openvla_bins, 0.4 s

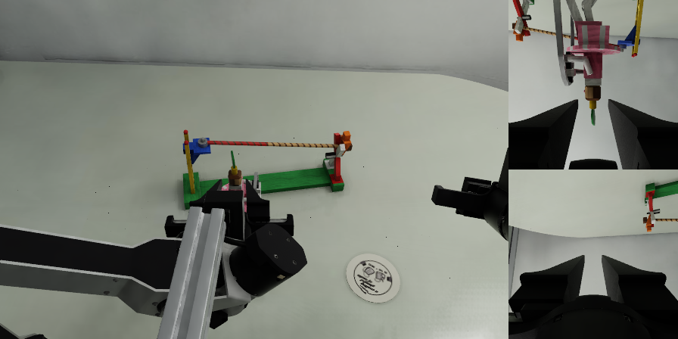R 320 28 566, 19 -21 96, -97 -17 15, 22. L -31 25 590, 2 -61 79, -100 1 3, 35. Camera 708, 0 -67 -75

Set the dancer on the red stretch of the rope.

129 128 128 128 128 128 65 128 128 128 128 128 128 106
